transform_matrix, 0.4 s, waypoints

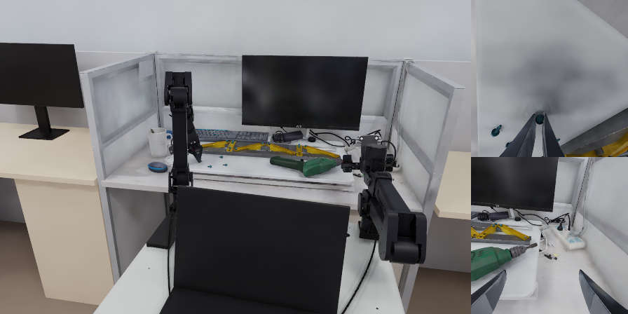R 243 -293 111, 99 2 -11, 3 -99 11, 88. L 312 348 16, 17 -21 -96, 85 52 4, 9. Camera -964 -97 593, 90 20 -39, 22 -98 1
right matrix: 0.109 0.028 0.994 0.243 0.111 -0.994 0.016 -0.293 0.988 0.108 -0.112 0.111; gripper: 0.088
left matrix: -0.497 0.851 0.170 0.312 0.826 0.524 -0.208 0.348 -0.266 0.037 -0.963 0.016; gripper: 0.009

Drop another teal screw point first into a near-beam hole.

right matrix: 0.109 0.027 0.994 0.243 0.111 -0.994 0.015 -0.293 0.988 0.108 -0.111 0.111
left matrix: -0.166 0.935 0.314 0.342 0.984 0.177 -0.005 0.308 -0.060 0.309 -0.949 0.053; gripper: 0.000
